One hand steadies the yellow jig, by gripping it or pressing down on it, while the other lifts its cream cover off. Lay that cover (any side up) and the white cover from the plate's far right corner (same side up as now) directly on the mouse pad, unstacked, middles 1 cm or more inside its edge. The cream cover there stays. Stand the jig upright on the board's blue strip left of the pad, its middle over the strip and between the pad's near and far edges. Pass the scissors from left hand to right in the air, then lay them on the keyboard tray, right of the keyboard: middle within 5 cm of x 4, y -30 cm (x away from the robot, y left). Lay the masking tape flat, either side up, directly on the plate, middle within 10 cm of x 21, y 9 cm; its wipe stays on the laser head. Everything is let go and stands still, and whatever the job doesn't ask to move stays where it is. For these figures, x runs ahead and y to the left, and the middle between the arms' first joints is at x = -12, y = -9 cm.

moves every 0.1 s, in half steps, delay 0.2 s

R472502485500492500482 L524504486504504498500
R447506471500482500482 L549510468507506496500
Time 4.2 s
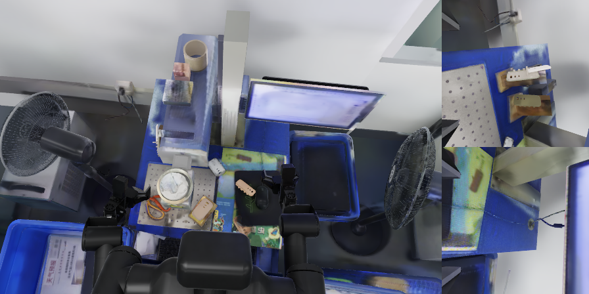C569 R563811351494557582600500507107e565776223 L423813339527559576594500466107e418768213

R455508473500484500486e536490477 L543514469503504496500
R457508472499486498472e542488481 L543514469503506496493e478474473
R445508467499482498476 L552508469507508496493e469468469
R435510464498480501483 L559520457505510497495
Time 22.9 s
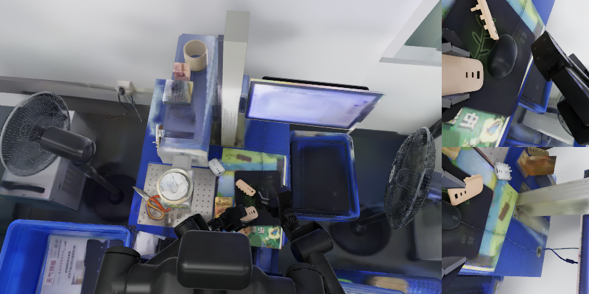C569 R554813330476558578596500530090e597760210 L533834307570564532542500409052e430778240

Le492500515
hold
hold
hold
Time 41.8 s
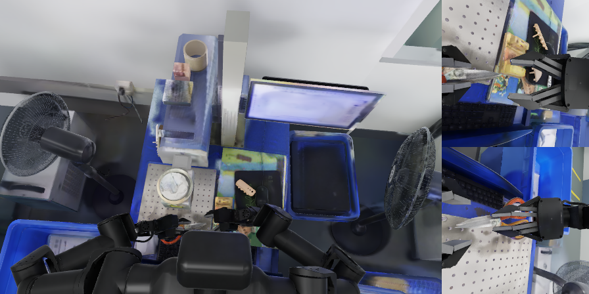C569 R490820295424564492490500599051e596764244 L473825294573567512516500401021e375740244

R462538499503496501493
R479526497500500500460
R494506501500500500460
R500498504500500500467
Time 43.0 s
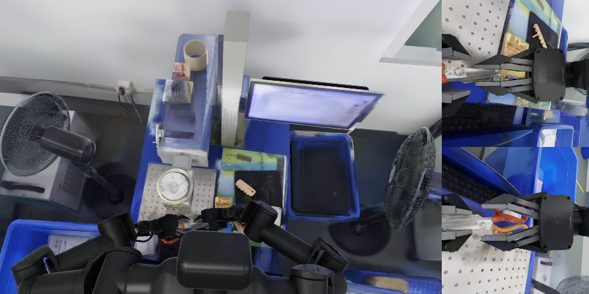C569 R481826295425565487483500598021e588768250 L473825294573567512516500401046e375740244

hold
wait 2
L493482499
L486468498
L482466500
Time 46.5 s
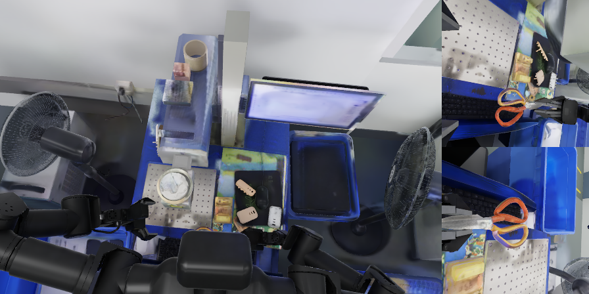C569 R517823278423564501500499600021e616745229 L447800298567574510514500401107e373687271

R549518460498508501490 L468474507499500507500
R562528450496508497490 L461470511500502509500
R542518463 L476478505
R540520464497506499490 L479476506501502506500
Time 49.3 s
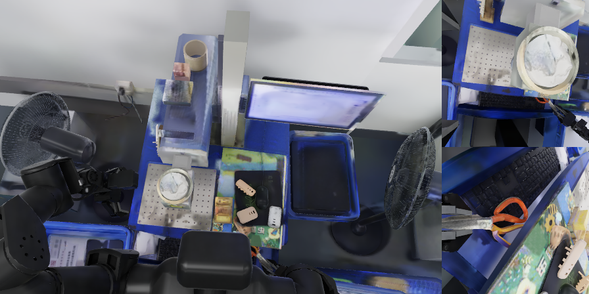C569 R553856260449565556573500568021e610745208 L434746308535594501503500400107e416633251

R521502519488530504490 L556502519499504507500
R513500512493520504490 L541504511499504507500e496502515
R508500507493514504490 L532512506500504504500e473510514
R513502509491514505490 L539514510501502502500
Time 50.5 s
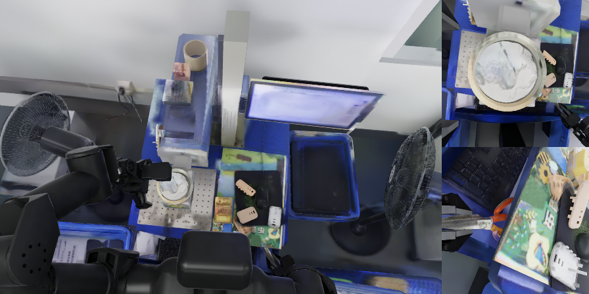C569 R558858266463571560590511542021e609745205 L451747313527596500500500400107e415634256

R503510501 L516504505
R504508500498502501490 L512504505
R504506498 L504502504
hold
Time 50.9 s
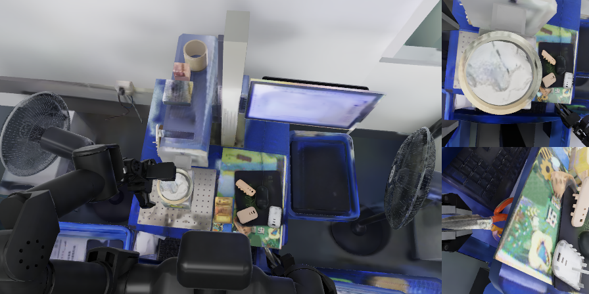C569 R559859266463571560590512542021e608746205 L454748314527596500499500400107e414635258

hold
hold
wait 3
R500500500498500501516 L509504500
R500500500498500501516 L518508500
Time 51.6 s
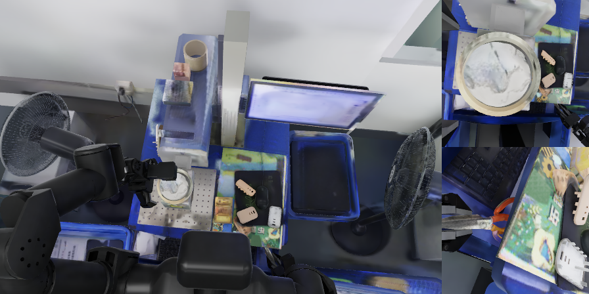C569 R559860266463571560590512541021e608746205 L454749314527596500499500400107e415635259

R500498500500498500514 L522510500
L521510498
R499472489 L517508498e490508516
R498444479 L513506498e487508513
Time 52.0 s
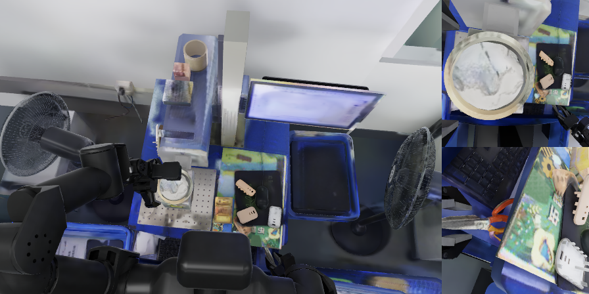C569 R559860266463571560590512541035e608746205 L457750315527596501500501400107e416635261

R498460479 L513502498
R495460478 L509500500
R496444475 L509500500
R497440472 L507500501
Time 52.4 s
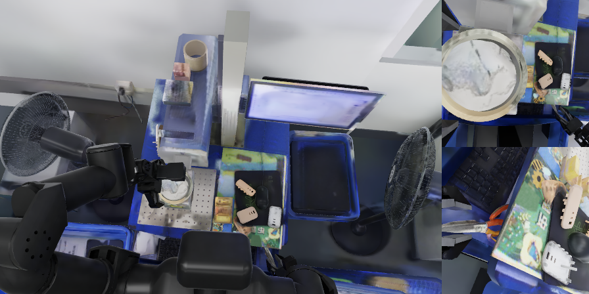C569 R559852264463571560590512542036e613739206 L460751315526596500499500400107e416635263

R494446471 L506500499e490506507
R496452475 L509500500e488506508
R495460478 L511500499
R497476486 L506500499
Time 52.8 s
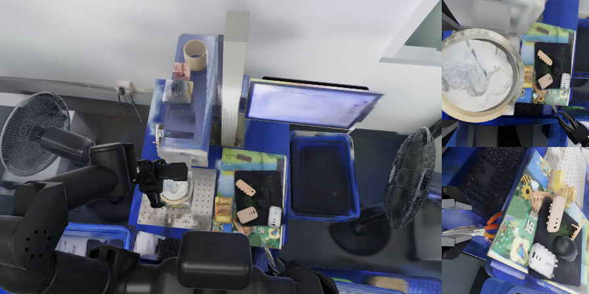C569 R559840260463571560590512542036e619730208 L461751315526597500499500400107e416636264

R498490492 L503500501498500501460
R500498496 L502500499498500501460
L501500497500500500460
L501500497500500500460
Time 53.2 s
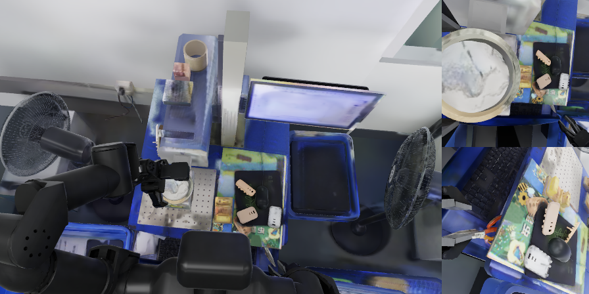C569 R558836258463571559590512542036e621726210 L462751315526597500499500400105e415636265

L501500497500500500460
L499492498
L499484498
L501480502
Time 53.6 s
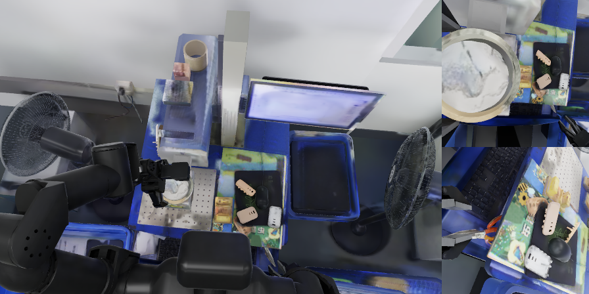C569 R558836257463571559590512542036e621726210 L462751315526597500499500400105e415636265

L501480502e487502487
L500482504e486502489
L504482503
L502484504
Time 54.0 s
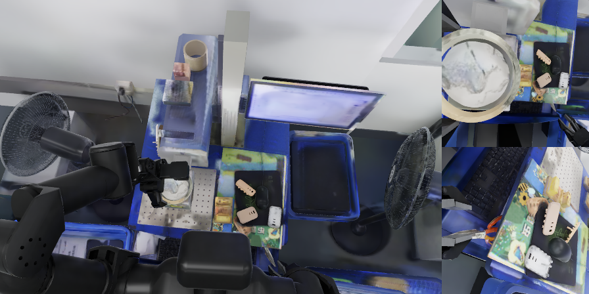C569 R558836257463571559590512542036e621726210 L462748314525597499499500400105e415635262

L502484504
L502486504
L502490504
L501494502
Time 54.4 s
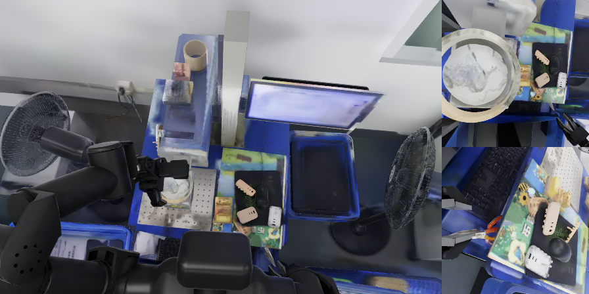C569 R558836257463571559590512542036e621726210 L462745314526597500499500400105e414635260

hold
hold
hold
hold
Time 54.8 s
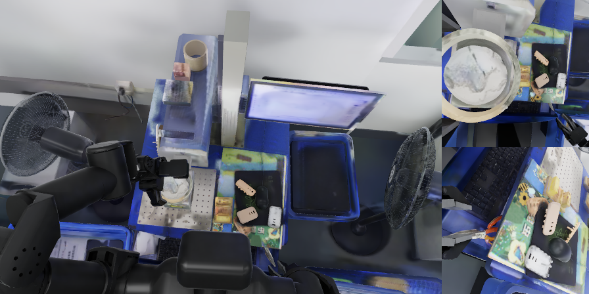C569 R558836257463571559590512542036e621726210 L462744315526597500499500400105e414635259

L471500504
L440502506
L443502507
L443502507
L435502508
L428502508e443532475
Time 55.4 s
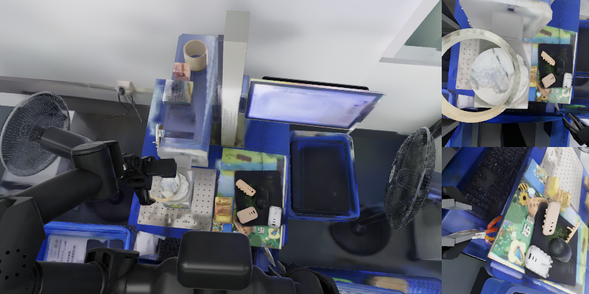C569 R558836257463571559590512542036e621726210 L452744315525597500498500400105e407638256

L452500507e457526481
L457514508
L444526508
L436534506
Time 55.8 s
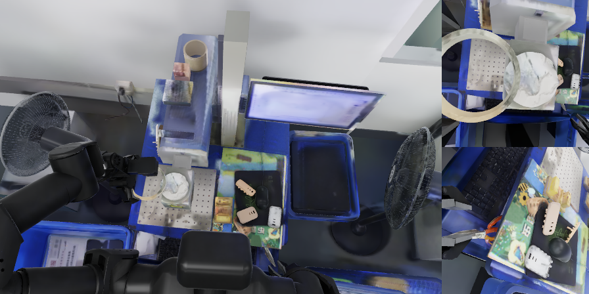C569 R558836257463571559590512542036e621726210 L440745317525597500499500400105e398643252

L462520504
L484538504
L492560506
L491576500e467540546
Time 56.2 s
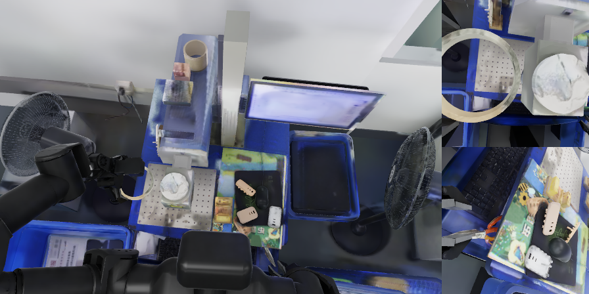C569 R558836257463571559590512542036e621726210 L431750318526597501499501400105e393647253

L495550498e474532529
L500550500
L500564504
L500576500
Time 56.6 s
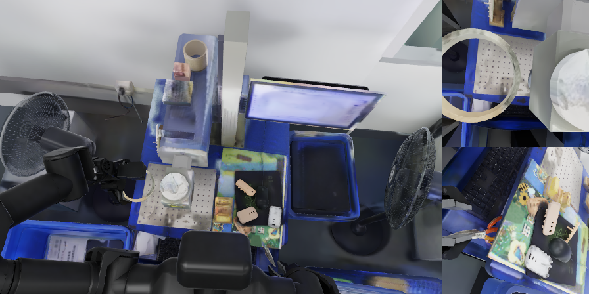C569 R558836257463571559590512542036e621726210 L430762319526597500499501400105e388653260

L502552499
L502552499
L501564506
L501576502
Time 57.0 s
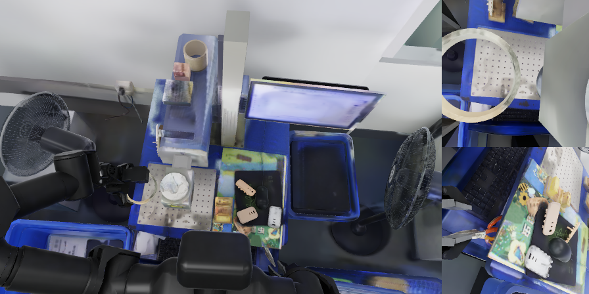C569 R558836257463571559590512542036e621726210 L430774319526597500499501400105e385659268

L502552499e481546525
L502552499e482548522
L503564505
L501576502
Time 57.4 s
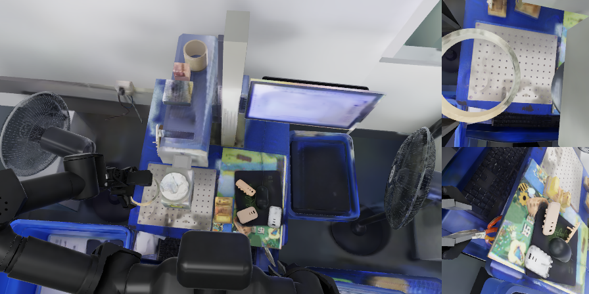C569 R558836257463571559590512542036e621726210 L430786320526597500499500400105e382668275

L501552497
L502552499
L500564504
L500576500
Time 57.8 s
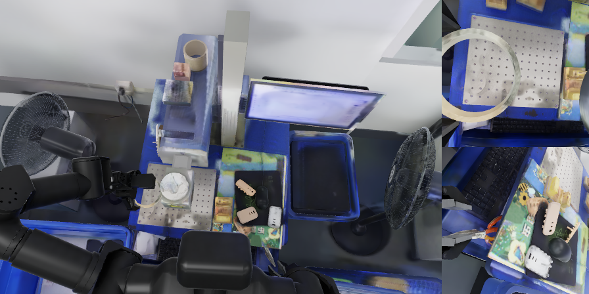C569 R558836257463571559590512542036e621726210 L430798321526597500499500400105e381678281

L502552499e496546518
L502552499e497548517
L502564504
L500576500
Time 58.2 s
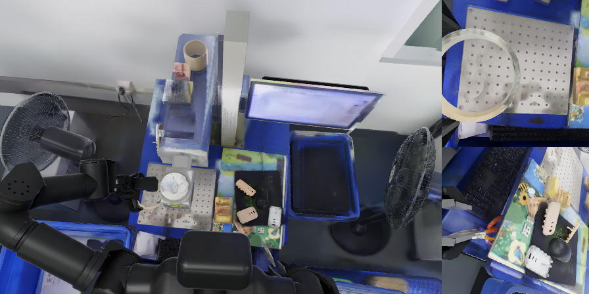C569 R558836257463571559590512542036e621726210 L430810322526597500499500400105e381687286

L501554497
L509552500
L520562508
L522568504
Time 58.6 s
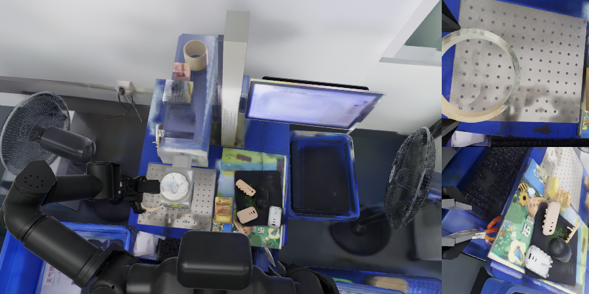C569 R558836257463571559590512542036e621726210 L430822323526597500500500400105e383696292

L515548499
L520538499
L525534505
L527532504
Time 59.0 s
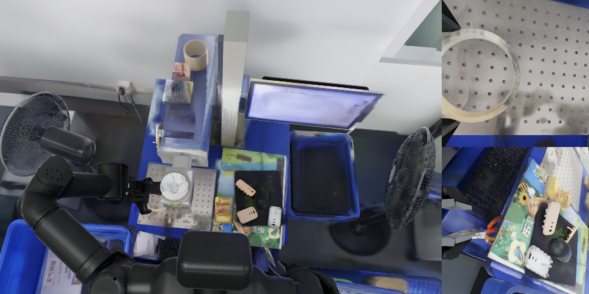C569 R558836257463571559590512542036e621726210 L433832324526597500499500400105e388703298

L520526503
L517520503
L510512502
L505512502
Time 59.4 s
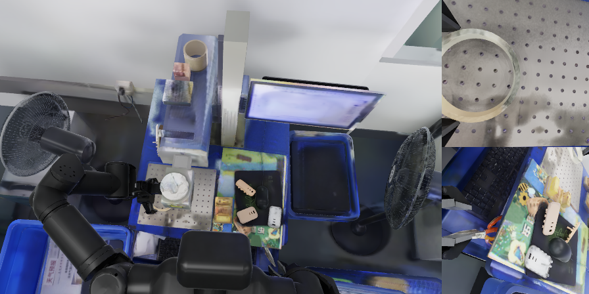C569 R558836257463571559590512542036e621726210 L438838325526597500500500400105e392708302

L503514501
L503516501
L503514501
L503514501
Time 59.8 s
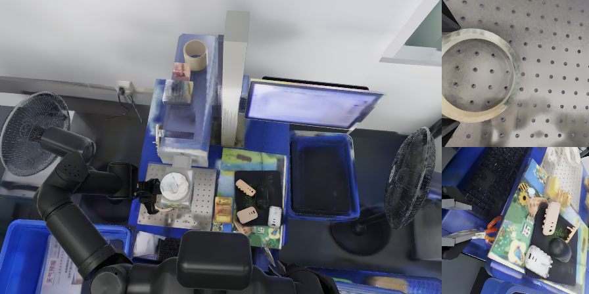C569 R558836257463571559590512542036e621726210 L439841325526597500499500400105e394710303

L503512501
L502508499
hold
hold
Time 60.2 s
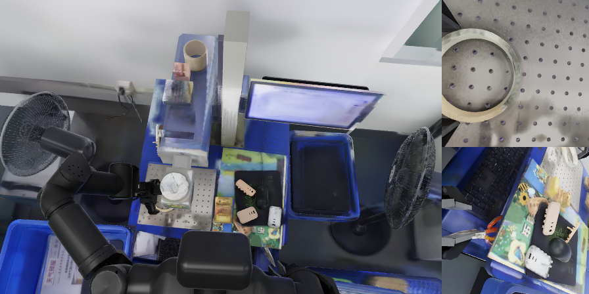C569 R558836257463571559590512542036e621726210 L439843325526597500499500400105e395712304

hold
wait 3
L500500500500500500514
hold
hold
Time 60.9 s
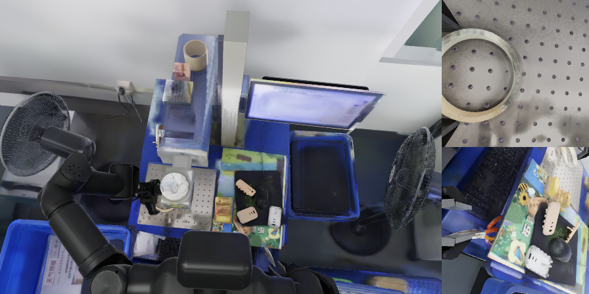C569 R558836257463571559590512542036e621726210 L440843325526597500499500400105e395712304

hold
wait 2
L482494500
L464488500
L455468500
